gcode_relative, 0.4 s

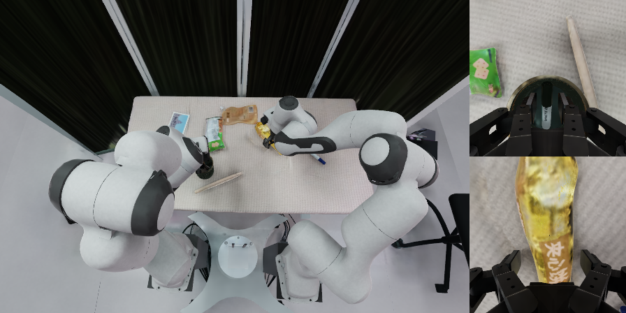R 518 -142 21, 0 0 -100, 63 -78 0, 72. L 358 164 88, 8 -34 -94, -97 -24 1, 28. Camera -26 21 1139, 38 2 -93, 8 -100 1

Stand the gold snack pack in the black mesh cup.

T1 G91 G1 X0.3 Y-0.4 Z0.3
T2 G91 G1 X-0.7 Y-0.6 Z-0.3
